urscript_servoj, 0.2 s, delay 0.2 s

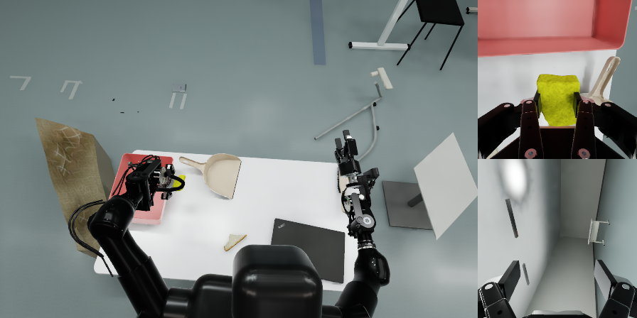R joints 43 -24 65 53 -43 7 15, 641 -315 357, 95 19 23, 24 2 -97, 87. L joints -113 40 54 -73 -56 4 40, 462 331 179, 30 -5 -95, 95 -2 30, 41. Camera -16 47 1278, 49 2 -87, 7 -100 2
servoj([0.7545, -0.4127, 1.1421, 0.9329, -0.7572, 0.1193, 0.2688]) # right
rq_move(0) # right
servoj([-1.9694, 0.7057, 0.9378, -1.2738, -0.9691, 0.0781, 0.6945]) # left
rq_move(136) # left

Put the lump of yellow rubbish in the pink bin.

servoj([-1.9077, 0.7165, 1.0018, -1.0838, -0.9629, -0.0587, 0.7049]) # left
rq_move(255) # left
